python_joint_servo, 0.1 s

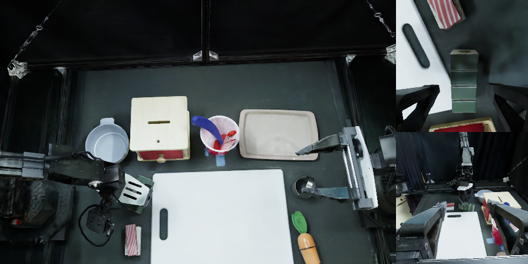R joints 0 -56 68 1 -14 1, -4 -166 307, -2 100 0, 100 1 -3, 63. L joints 4 -9 52 -5 36 121, 15 195 49, -5 -19 -98, 39 90 -19, 62. Camera -143 27 918, 35 0 -94, -3 -100 -2
right.servo_j([0.000, -0.969, 1.184, 0.023, -0.237, 0.019])
right.gripper.move(0.063)
left.servo_j([0.078, -0.153, 0.901, -0.087, 0.626, 2.104])
left.gripper.move(0.062)

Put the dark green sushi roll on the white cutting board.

left.servo_j([0.070, -0.116, 0.912, -0.089, 0.584, 2.105])
left.gripper.move(0.063)
